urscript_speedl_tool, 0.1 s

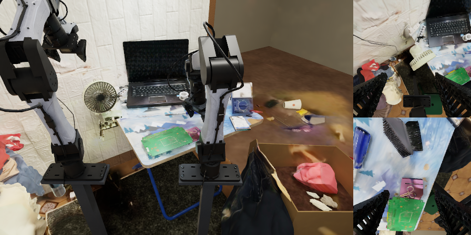R 93 557 761, 10 100 2, 62 -5 -78, 92. L -385 308 797, 0 88 47, 100 0 -1, 94. Camera 625, 0 59 81, 100 0 0

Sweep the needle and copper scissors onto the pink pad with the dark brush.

speedl(in_tool([-0.036, 0.015, 0.007, -0.01, 0.02, 0.14]), a=5) # right
rq_move(0) # right
speedl(in_tool([0.000, 0.000, 0.000, 0.00, 0.00, 0.00]), a=5) # left
rq_move(0) # left
